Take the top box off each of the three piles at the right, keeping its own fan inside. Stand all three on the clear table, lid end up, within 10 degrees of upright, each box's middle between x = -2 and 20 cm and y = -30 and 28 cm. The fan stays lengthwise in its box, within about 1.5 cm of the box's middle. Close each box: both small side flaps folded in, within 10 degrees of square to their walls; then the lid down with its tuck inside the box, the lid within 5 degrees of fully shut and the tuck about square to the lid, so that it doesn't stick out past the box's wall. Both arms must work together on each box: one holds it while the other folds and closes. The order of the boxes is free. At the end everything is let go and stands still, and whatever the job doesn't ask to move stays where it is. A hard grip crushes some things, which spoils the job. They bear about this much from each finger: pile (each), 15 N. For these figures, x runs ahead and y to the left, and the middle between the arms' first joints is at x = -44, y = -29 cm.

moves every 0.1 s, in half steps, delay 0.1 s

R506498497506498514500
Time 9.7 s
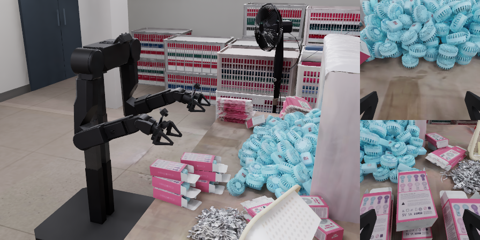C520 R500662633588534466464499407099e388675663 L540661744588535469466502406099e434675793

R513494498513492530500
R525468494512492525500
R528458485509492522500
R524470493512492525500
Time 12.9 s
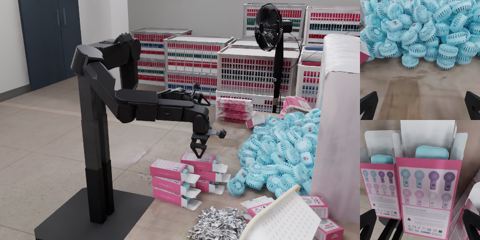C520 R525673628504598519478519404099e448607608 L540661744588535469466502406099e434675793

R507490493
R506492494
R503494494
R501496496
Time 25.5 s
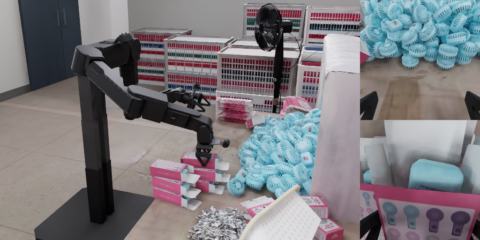C520 R530687633504598518481518404083e458605616 L540661744588535469466502406099e434675793

R497502497499500501494
hold
hold
hold
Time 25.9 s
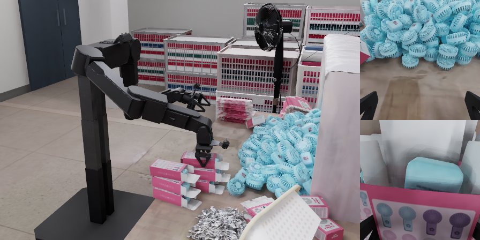C520 R530687633504598518481518404078e458605616 L540661744588535469466502406099e434675793

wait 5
R501470499500498492500 L500500500500500500460
R501440499500498486500 L500500500500500500460
R503424500501496484500 L500500500500500500460
R520422519501494473500 L500500500500500500460
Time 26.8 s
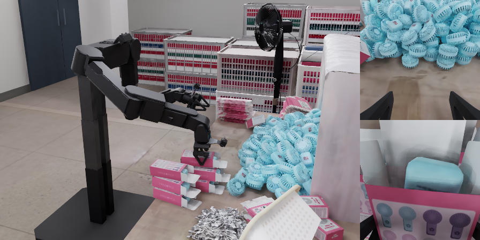C520 R527684633506598517482518403078e455604613 L540661744588535469466502406056e434675793

R528434546501492465500 L500500500500500500460
R518454573504488465500 L500500500500500500470
R515462576505488466500 L500500500500500500489
R511470575504488467500e479528490
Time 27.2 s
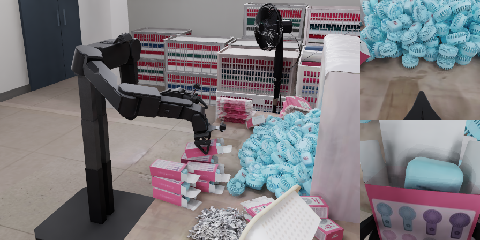C520 R533674640528595517490520403078e450602609 L540661744588535469466502406000e434675793

R508478572502490469500e480536495
R507478576508490469500 L507506498504514504500
R511470572504490467500 L513514496510528510500
R514468572504492467500 L526518511516530510500
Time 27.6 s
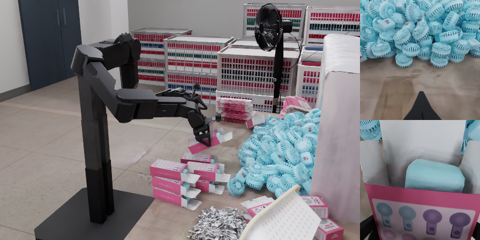C520 R536670652548586519500521402078e448607608 L539662742585538462459502409000e436674796

R514470580504490467500 L528516508513530510500
R514478586504488467500 L527520507516530510500
R517480597505486466500 L526522505514530511500
R510486568504492482500e509534520 L521514510510516507500
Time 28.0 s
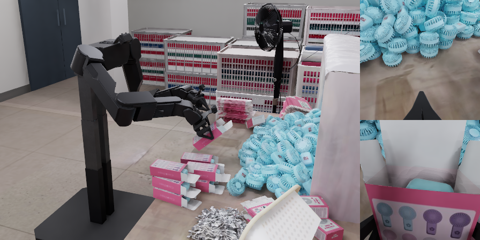C520 R539666664566572521510519402078e448612610 L542665742570547447438506422000e447669808

R508492561505494483500e507538521 L518516507510516507500
R521488565505494469500 L514522497510528510500
R520502583504490470500 L526522505514532511500
R521510590505490472500 L531522514516528512500
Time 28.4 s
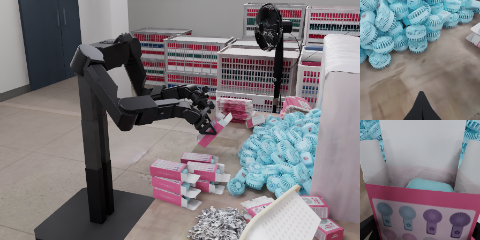C520 R543665675578558524517517403078e450619615 L544667741556554438423506436000e456663814

R525520577504492473500 L528524508514528511500
R524534565501494476500 L523526502513530513500
R513530535500498489500e506538534 L520520508510516510500
R516530538501498490500e508538538 L520516511507510507500
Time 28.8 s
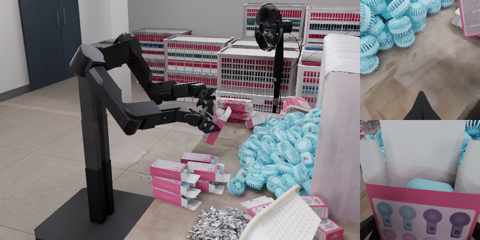C520 R547667689586542529526514404078e454628624 L548670741538563432411506455000e469655819

R528526546503500480500 L511516503509518508500
R532530556503498483500 L517518505510520510500
R528536563501496484500 L526508508509518508500
R530542552500498483500 L521516510510518510500
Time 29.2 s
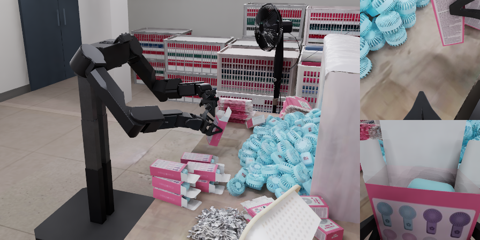C520 R552672699590530532530511405078e457635633 L549672740525567431405503469000e477650819

R529550550500498486500 L519518510509518508500
R519538529498500493500 L516514510506508506500
R517532522500500489500 L511508511
R522524521500498480500 L504506507
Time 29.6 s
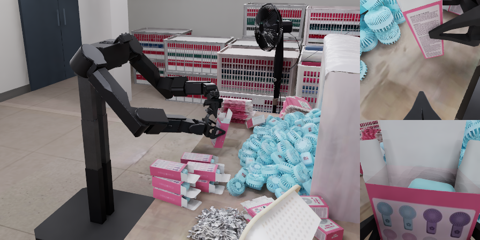C520 R556678709592520534533508406078e461639645 L551674740515571431402501479000e484645817

R522538521498500487500 L501504504
R512528522498498493500 L503504506
R513520510498500493500 L501502504
R514516500500500489500e503510528 L503502506
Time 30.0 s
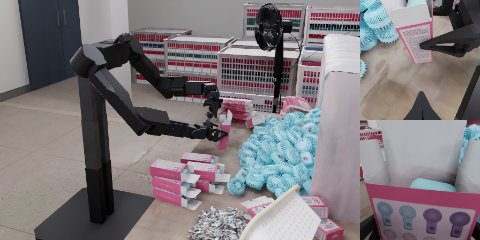C520 R560682712593510536535504407078e463641652 L551675741515572432402500479000e484645817

R514520503500500492500
R511520503503502494500
R514510503501500493500
R516508501501500493500
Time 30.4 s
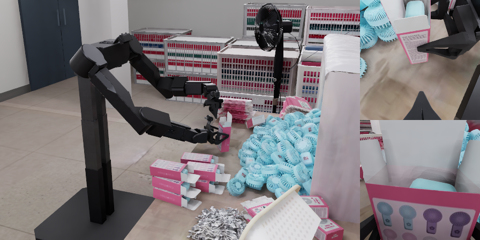C520 R561686713593505537537501407078e464642657 L552675741515572432402500478000e484645817

R516508501500502492500
R513506501500502494500
R506502503
R504498499
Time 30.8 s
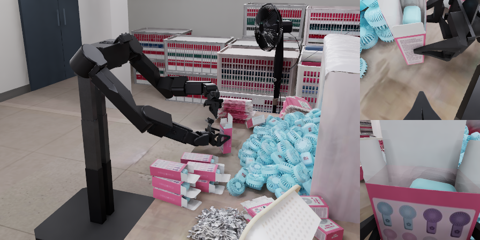C520 R563688714593501537537500407078e465642662 L552675741515572432402500478000e484645817

R503496500
R503496500
R503494503
R503496503
R503496503
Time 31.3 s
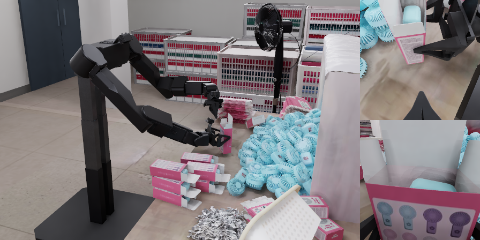C520 R563688713593501537537500407078e465642662 L552675741515572432402500478000e484645817

R501496504
hold
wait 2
L512496473511502503500
L526494447526502505500
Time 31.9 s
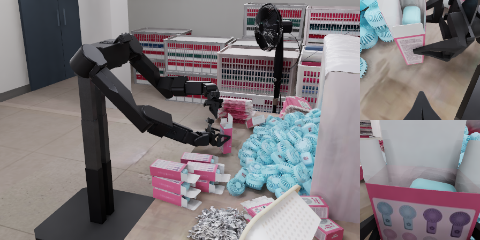C520 R563688714593501537537500407078e465642662 L552676742515574434402500478000e485644816

L530482434520504503500
L517486419518506504500
L513502429531502508500
L507500435533502509500
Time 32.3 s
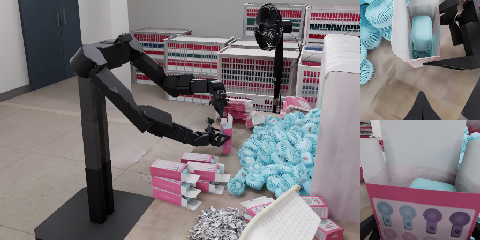C520 R563688714593501537537500407078e465642662 L558673732512586450402501478000e495640806

L508484438527504507500
L506484459516502504500e538460470
L502486466e528462491
L502484477511502500500
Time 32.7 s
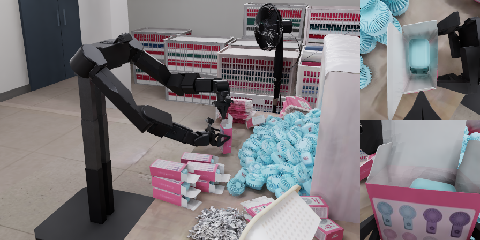C520 R563688714593501537537500407078e465642662 L559671721507593464402499480000e504634795

L507476482513500501500
L512472450513502501500
L513478421511502503500e543440430
L506486422509504503500e540438436
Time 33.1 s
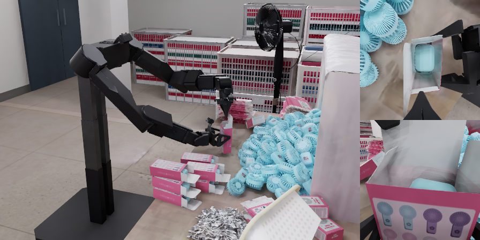C520 R563688714593501537537500407078e465642662 L562666717506596472402500478000e509627789

L512498442514504500500
L515512436511500503500
L506520442509500506500
L499522443
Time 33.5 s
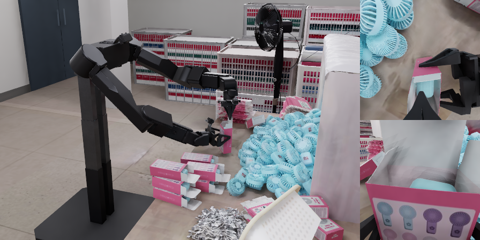C520 R563688714593501537537500407078e465642662 L565665702504598479402500480000e515617775

L506532459e506474450
L501546487e502486475
L497546511
L488538527500500500500
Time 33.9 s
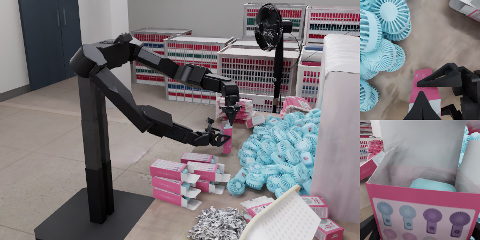C520 R563688714593501537537500407078e465642662 L566670698505598479402500480000e516614769

L481534546497500500500
L480534555
L482526544496502499500
L485514513494504497500
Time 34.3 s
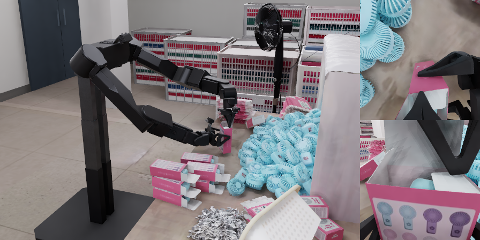C520 R563688714593501538538500407078e465642662 L565676707505597478402500478000e514618777

L484518502e499502513
L486510500e502496507
L487500504
R503494497 L489456503
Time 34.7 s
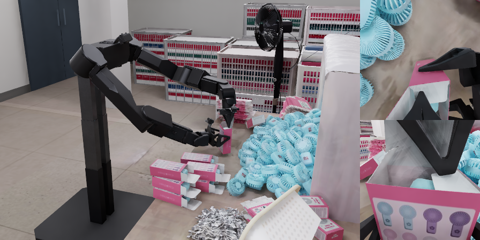C520 R563689714593501538538500407078e465642662 L565676709506597476402501479000e514618781

R501496499 L487420502
R501496499 L499400513496504496500
L509388520490504493500
L532430533487504493500e509448539
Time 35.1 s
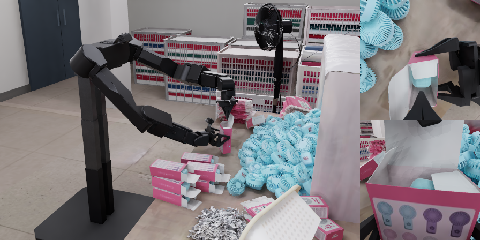C520 R563688715593501538538501407078e465642662 L563664713504597477402499479000e515615786

L547476537486504495500e509452525
L542504538
L527534532497494500500
L514550522493498499500
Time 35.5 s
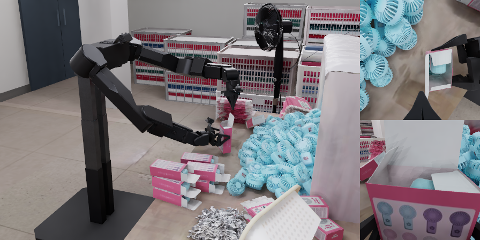C520 R563688715593500538538501407078e465642662 L571656718507594468402501481000e516607791

L505548524
L495538523
L486522512
L472516503
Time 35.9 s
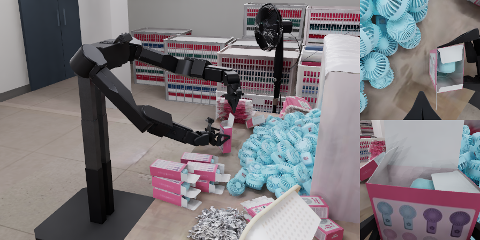C520 R563688715593500538538500407078e465642662 L573661722508594466402500479000e515609793

L462514496
L460508486500506500500
L471504483499506499500e497500509
L476502488e497498509
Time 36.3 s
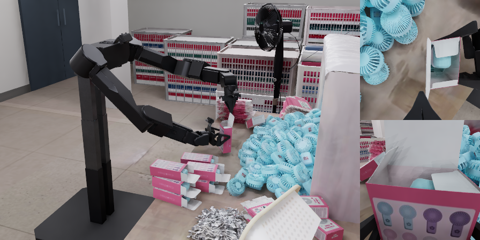C520 R563688715593500538538500407078e465642662 L569663723508594467403500478000e514611796

L476506496
L477498489
L474498486
L473504488
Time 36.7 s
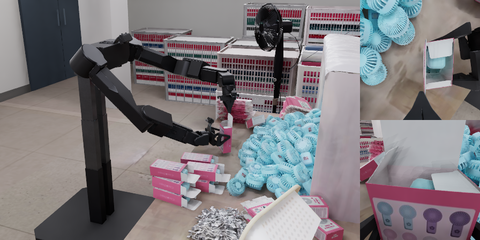C520 R563688715593500538538500407078e465642662 L567663723509594467402502478000e514610798

L474508492
L480508492
L487506493
L489506495
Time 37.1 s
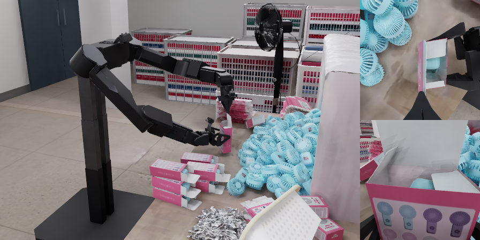C520 R563688715593500538538500407078e465642662 L565663722509594467402502479000e513611799

L489506495
L491504494
L496500496
hold
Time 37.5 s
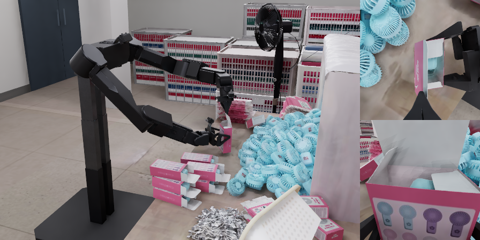C520 R563688715593500538538500407078e465642662 L563664722508594467402501479000e513612799

hold
hold
hold
L490498499
L482494499
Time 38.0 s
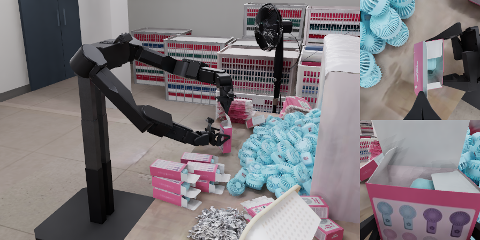C520 R563688715593500538538500407078e465642662 L563664721508594467402501479000e513612799

L477494498
L482498499
L484504499
L484510499e500492506
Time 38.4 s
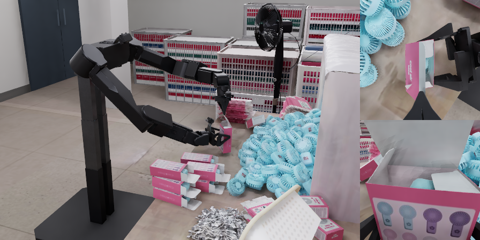C520 R563688715593500538538500407078e465642662 L559663721508594466402501479000e512613801

L489516503e500492506
L492522509
L499520504
L497526503
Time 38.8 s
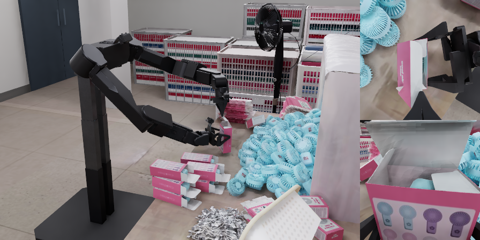C520 R563688715593500538538500407078e465642662 L557665720507593465402500479000e512613802

L500532506
L503532506
L506504506
L506484506
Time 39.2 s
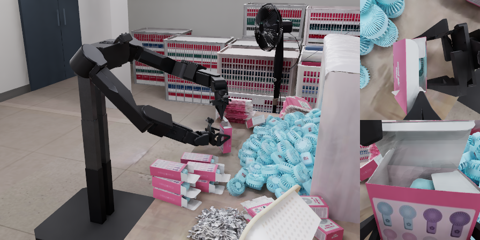C520 R563688715593501538538500407078e465642662 L557669720508593465402500480000e511614802

L513478501
L517480497
L527490498
L531504500
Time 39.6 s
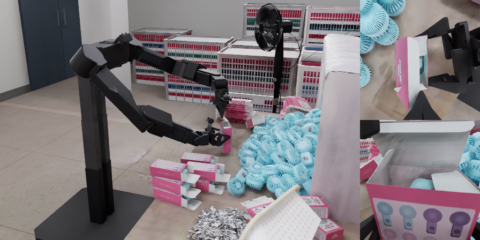C520 R563688715593500538538500407078e465642662 L557667721507594466402501480000e512613802

L525532497
L515554493
L507556498
L496550501506500503500
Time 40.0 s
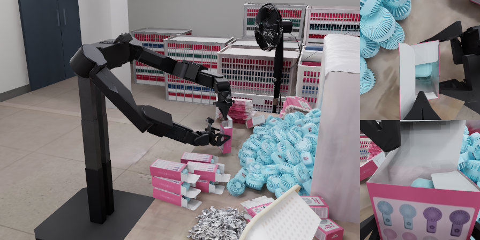C520 R563688714593500537537500407078e465642662 L561671719509593464402501480000e512614799

L497526503
L500506500
L496476493
L489448489
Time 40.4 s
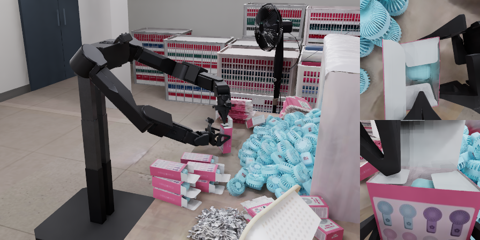C520 R563688714593501537537500407078e465642662 L560675720508594467402500479000e512615797

L493422482
L507400479496502496500
L518426490497500494500
L513468498
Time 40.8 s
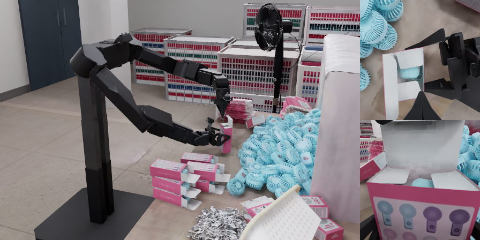C520 R563688715593500538538500407078e465642662 L558664716506594467402499480000e513612797

L504496504
L503502506
L501502504
L503502506
L501500504
L503500503
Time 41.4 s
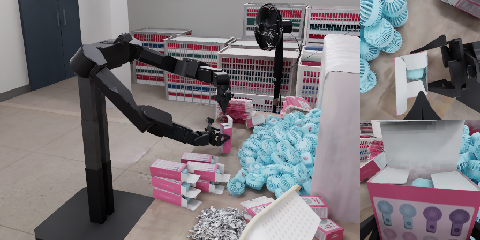C520 R563688715593500538538500407078e465642662 L559661716507594466402501480000e514610797

hold
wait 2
L530494504494498503500
L558492509490498504500
L558494515493490504500
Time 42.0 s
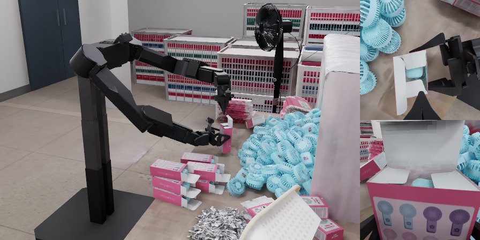C520 R563688715593500538538500407078e465642662 L561661717505593465401499483000e514610797

L552504506494492500500
L545518496490498499500
L528532500494494500500
L506534503497494500500
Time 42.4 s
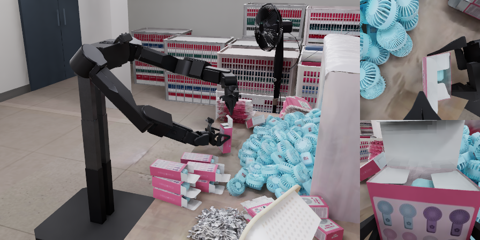C520 R563688715593500538538500407078e465642662 L569663718506591459402497480000e515609794

L476526496
L456524491
L455516487
L462512488
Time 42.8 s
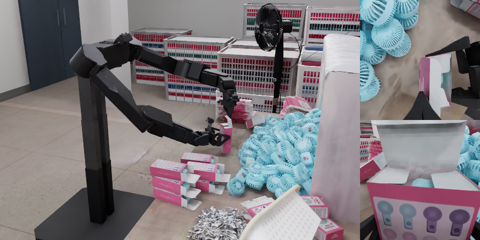C520 R563688715593500538538500407078e465642662 L566668717507591458403497478000e514612795

L469520492
L472528495
L480532497
L486532500
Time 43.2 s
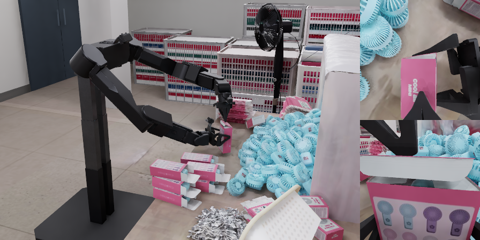C520 R563688715593500538538500407078e465642662 L561672716507590458402497479000e512615797

L492528500
L494526500
L496518501
L494516503
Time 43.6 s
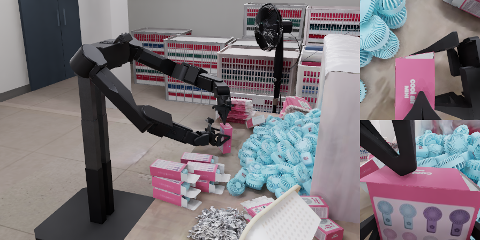C520 R563688714593501537537500407078e465642662 L560675715507590457402498479000e512617798

R499514501 L494500506499500501500
R499528507 L494484506494500500500
R499534507 L493472524490498499500
R496534504 L489462537486500497500
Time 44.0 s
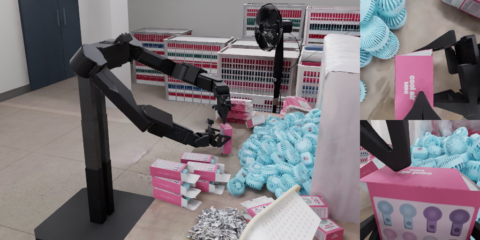C520 R564689714593498537537500407078e466642664 L559673716508589455402498479000e511617800

R494530497 L488468544487500499500
R496528493 L486478537490500499500
R494524497 L486486526491502497500e479510536
R493520504 L486488520493502499500e482510530
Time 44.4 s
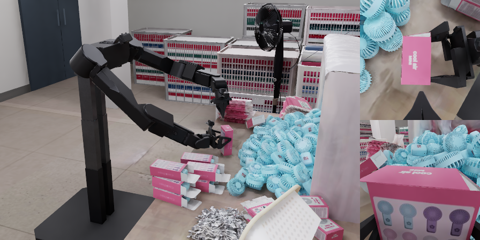C520 R564691713593499537537500407078e467642667 L558668725510585449402498478000e508616810

R492518506 L490490516493500502500
R493516504 L495490517
R493516504 L496490513496500499500
R494516503 L493492510
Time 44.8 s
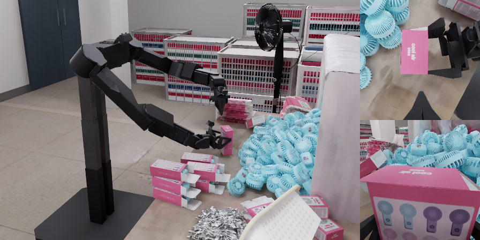C520 R564691713593499537537500407078e467642667 L557666729510584446402498478000e505616814

R493518504 L492494511496500499500
R494514503 L493494513
R494512503 L493496510
R494512503499500501522 L494498503
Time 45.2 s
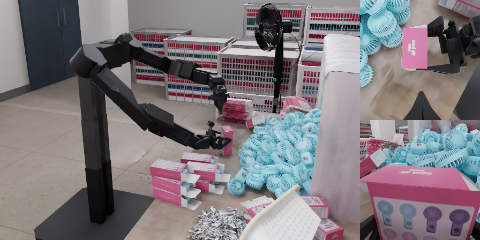C520 R564692713593499537537500407078e467642668 L557665731511583445402498478000e504616817

R494510503499500501522 L496496496
R494510503500500503514 L497498497
R494508500 L497498497
R497504500
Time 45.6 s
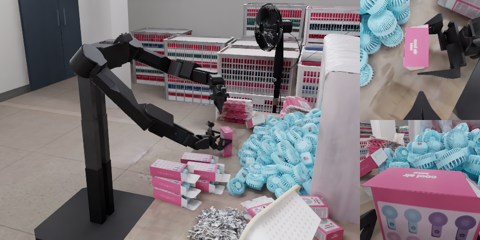C520 R564692714593500537537500407098e467642668 L556665732511583445402498478000e503616818

hold
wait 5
R484498488
R469498475
R448492461500500506500
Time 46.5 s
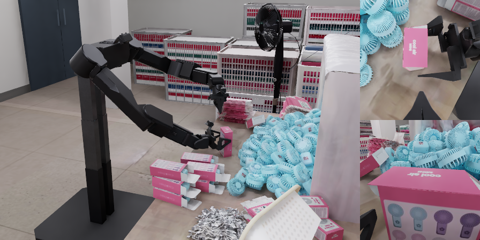C520 R562692714593500537537501407098e465643665 L556665731511582444402498478000e503616818

R440486456499502513500
R453470485506496506500
R462456496507496513500
R464452485505502527500
